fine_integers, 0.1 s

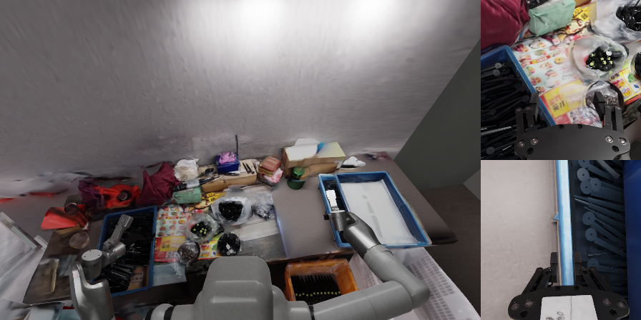R 506 -480 101, 55 -23 -80, -2 -96 27, 19. L 357 426 238, 73 -33 -59, -37 -93 6, 70. Camera -93 -8 1206, 67 1 -74, -1 -100 -1
50595,-48040,10096,27528,852,8314,1895,35691,42640,23826,25800,-4624,12790,6980

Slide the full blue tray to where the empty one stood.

49435,-44882,9501,27929,1167,8222,1646,35691,42641,23826,25800,-4624,12790,6980
